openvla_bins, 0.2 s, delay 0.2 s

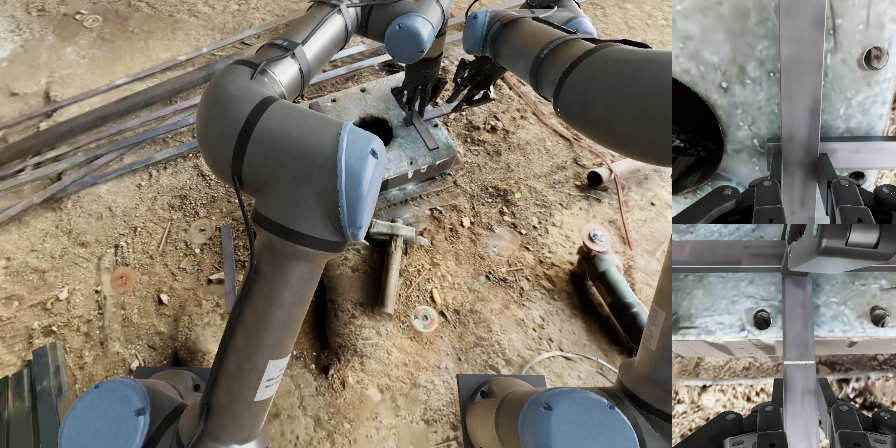R 298 -303 942, -47 51 72, -36 -86 37, 25. L 194 -270 915, 6 54 84, 93 -34 15, 25. Camera 831, 1 -40 -92

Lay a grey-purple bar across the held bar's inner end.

128 128 128 128 128 128 0 128 128 128 128 128 128 134
